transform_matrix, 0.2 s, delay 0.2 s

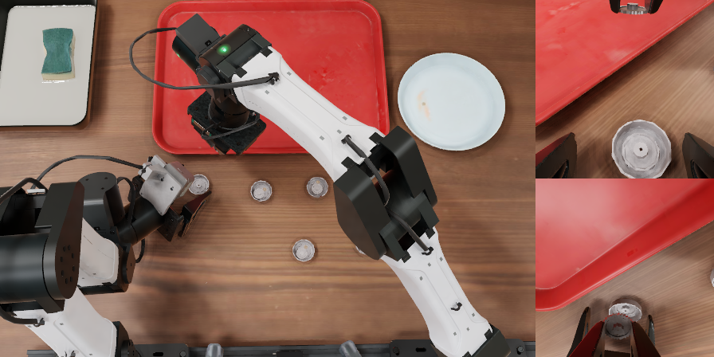R 337 104 74, -12 22 -97, -66 -75 -8, 16. L 291 154 17, 63 -62 -47, -71 -71 0, 65. Camera 17 29 913, 30 0 -95, -2 -100 0
right matrix: 0.743 -0.658 -0.121 0.337 -0.627 -0.748 0.216 0.104 -0.233 -0.084 -0.969 0.074; gripper: 0.016
left matrix: 0.328 -0.706 0.628 0.291 -0.331 -0.709 -0.623 0.154 0.885 -0.004 -0.466 0.017; gripper: 0.065

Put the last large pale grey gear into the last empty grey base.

right matrix: 0.652 -0.727 -0.217 0.311 -0.673 -0.686 0.275 0.125 -0.349 -0.034 -0.937 0.056; gripper: 0.012
left matrix: 0.335 -0.718 0.610 0.286 -0.330 -0.696 -0.638 0.152 0.883 0.013 -0.470 0.013
